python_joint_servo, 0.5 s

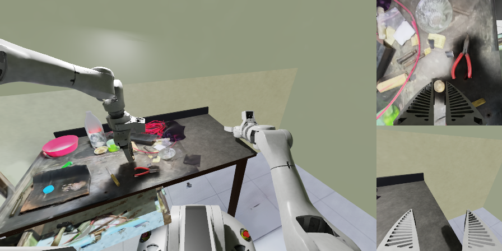R joints -67 0 1 -102 -1 -54 1, 515 -245 94, 91 -2 -42, -2 -100 1, 119. L joints -30 44 134 -88 -44 40 -51, 322 303 48, 10 1 -100, -97 -23 -10, 25. Base. Camera -239 23 527, 88 1 -48, 0 -100 -1
right.servo_j([-1.168, -0.006, 0.016, -1.783, -0.018, -0.943, 0.011])
right.gripper.move(0.119)
left.servo_j([-0.516, 0.776, 2.336, -1.529, -0.761, 0.694, -0.885])
left.gripper.move(0.025)
base.move(0.000, 0.000, 0.000)

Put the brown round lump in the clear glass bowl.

left.servo_j([-0.469, 0.693, 2.167, -1.476, -0.997, 0.975, -0.735])
left.gripper.move(0.019)
